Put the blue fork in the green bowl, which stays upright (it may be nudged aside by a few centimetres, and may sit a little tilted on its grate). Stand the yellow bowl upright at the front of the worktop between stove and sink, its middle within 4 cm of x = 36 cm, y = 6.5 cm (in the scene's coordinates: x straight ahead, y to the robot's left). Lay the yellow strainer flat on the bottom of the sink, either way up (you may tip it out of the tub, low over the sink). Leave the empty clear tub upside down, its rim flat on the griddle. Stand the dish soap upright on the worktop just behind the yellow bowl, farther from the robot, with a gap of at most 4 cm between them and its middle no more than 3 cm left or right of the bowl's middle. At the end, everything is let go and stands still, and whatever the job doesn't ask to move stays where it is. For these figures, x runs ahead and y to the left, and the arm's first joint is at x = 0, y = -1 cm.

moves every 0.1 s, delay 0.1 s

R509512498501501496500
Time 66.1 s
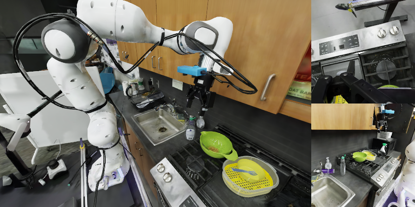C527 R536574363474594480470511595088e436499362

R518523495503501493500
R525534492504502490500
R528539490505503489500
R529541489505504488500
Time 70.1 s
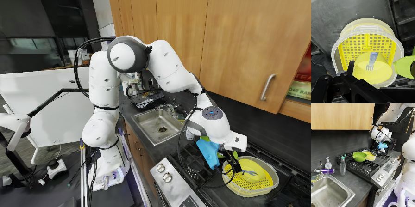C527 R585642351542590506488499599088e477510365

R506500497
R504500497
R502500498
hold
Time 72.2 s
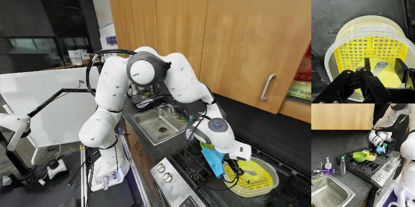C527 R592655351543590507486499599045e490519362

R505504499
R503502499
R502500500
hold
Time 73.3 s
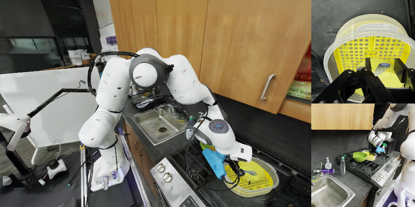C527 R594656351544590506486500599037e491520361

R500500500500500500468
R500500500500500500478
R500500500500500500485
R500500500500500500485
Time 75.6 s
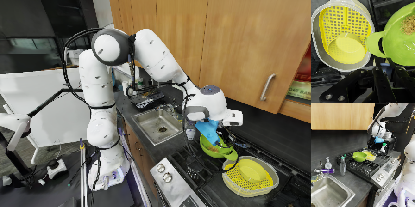C527 R585626370542591508475503597015e465504368

R465499532501497506490
R464504534501495507490
R464508535500495507490
R468519532500493508490
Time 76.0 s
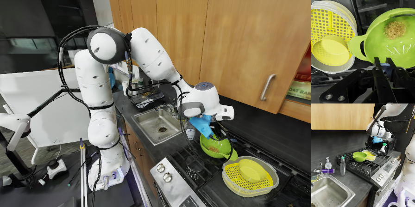C527 R580626380538592510469503595015e461503369

R473529527499492508490
R478527517499494507490
R485531511499494507490
R490531507499494506490
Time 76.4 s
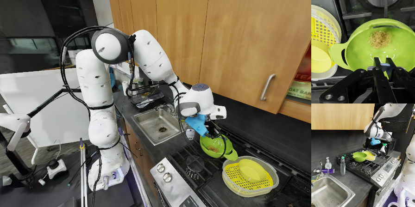C527 R574632388533594512462502592015e463503371

R494530505499494505490
R497525504500496504490
R500521503500497504490
R500517502500497503490
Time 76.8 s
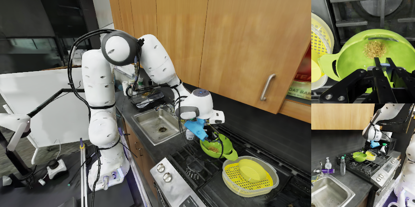C527 R572640389528595513456501590015e468505373

R501514500500498502490
R500512500500498502490
R500511500
R499511500500498502490
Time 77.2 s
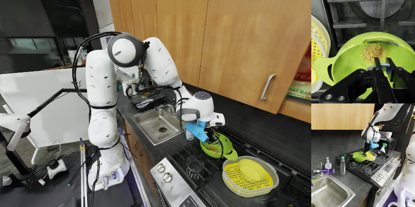C527 R573644390526596513454501589015e471507374

R499511500
R499508499
R499506499
R499503499
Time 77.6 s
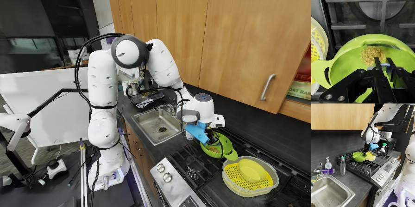C527 R573647391525596513452500588015e473508374

R499502499
R499501498
R498501498
R498501498
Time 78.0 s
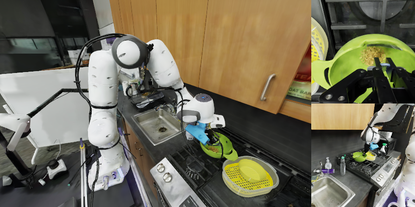C527 R573647391525596513452500588015e474508374

R498501499
hold
hold
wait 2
R498500500500500501540
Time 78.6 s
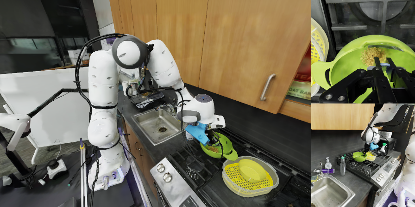C527 R573648390525596513453500588015e474508374

R498499500500500501540
R498499500500500501540
R498499500500500501540
R495485497498495500540
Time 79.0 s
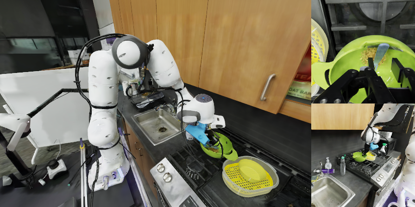C527 R573648390525596513453500588039e474508374

R492472493496491500540
R492460486493485499535
R491452480491481499525
R495463476489478498516
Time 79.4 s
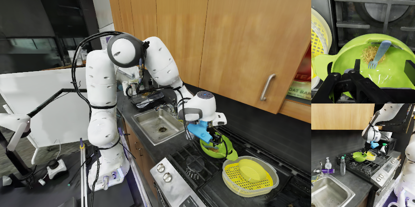C527 R573642388523597511444504583077e470507373

R500477474489476498506
R505492473489476498500
R510503471488475499500
R515506470487475499500
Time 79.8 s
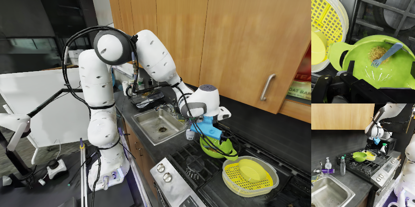C527 R573635381524597507426513566088e465504370

R520508470487475499500
R523508470487475499500
R525509470487474499500
R526509470487474498500
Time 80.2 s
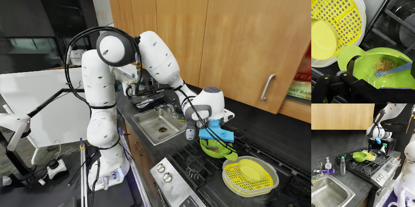C527 R577636372524597501412521544088e468505369

R526509470487474498500
R527508470487475497500
R528508470487475497500
R530509471488474496500
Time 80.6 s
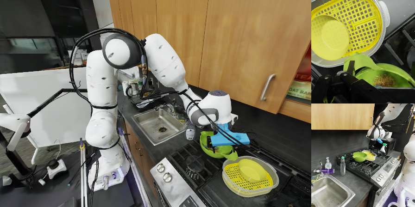C527 R582638363524597496405524517088e473508368

R531511473488474496500
R526509481491482497500
R525512488492485497500
R525512494493486497500
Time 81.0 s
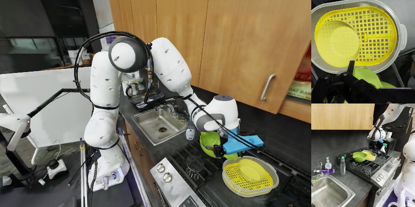C527 R588641355526596492404526493088e479511367

R525512496494486496500
R523512496495488496500
R520509497496491497500
R518507497497493497500
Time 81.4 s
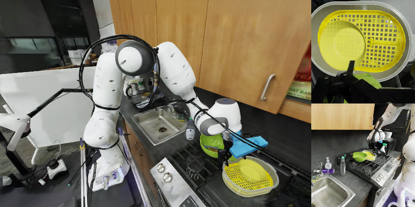C527 R592644353528595490405526481088e483513367

R517506499497493497500
R517505499497493497500
R516506500497493497500
R516507500497493497500
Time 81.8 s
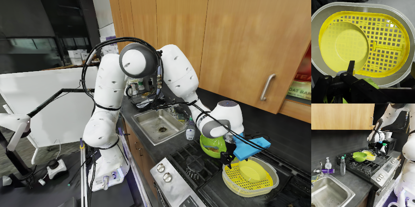C527 R595646352529595489407525475088e485515366

R514505500498495497500
R512503501498496497500
R511501502499497497500
R510500503499498497500
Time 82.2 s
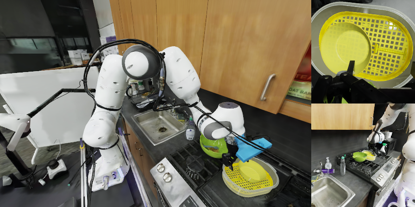C527 R596648351529595489408525471088e487517366

R509500503499498497500
R508500503500498497500
R507501502
R504501501
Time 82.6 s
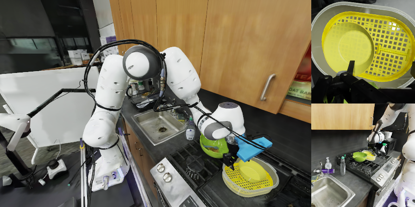C527 R598648351531594489408526470088e488517366

R503500500
hold
hold
hold
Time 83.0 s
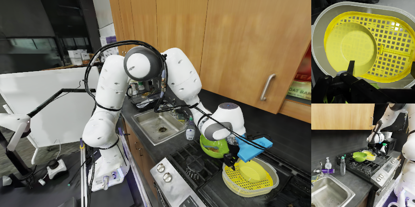C527 R599648352532594489409527469088e488518366

hold
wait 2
R503509499500500500460
R506519497500500500460
R507518498500500500460
